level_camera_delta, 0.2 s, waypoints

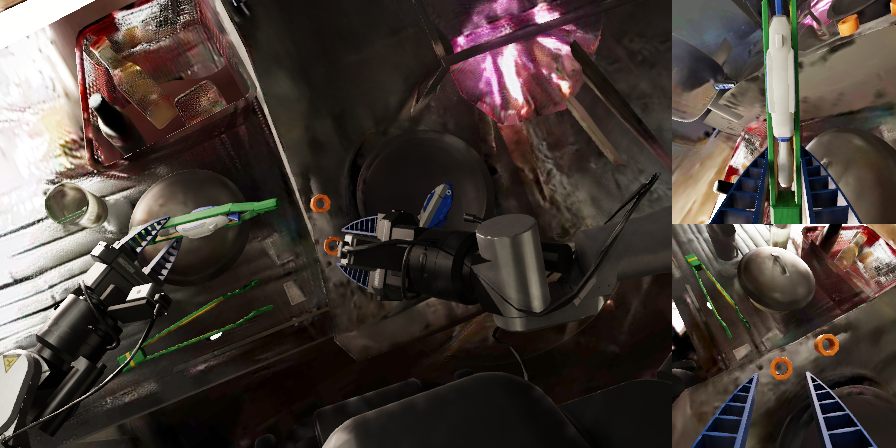R 20 856 142, -66 72 23, 14 -18 97, 47. L -252 856 169, 52 27 81, 49 68 -54, 28. Camera 1001, 0 98 20, 100 0 0

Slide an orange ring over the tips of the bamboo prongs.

R500500500500500500499 L499498503499501500472
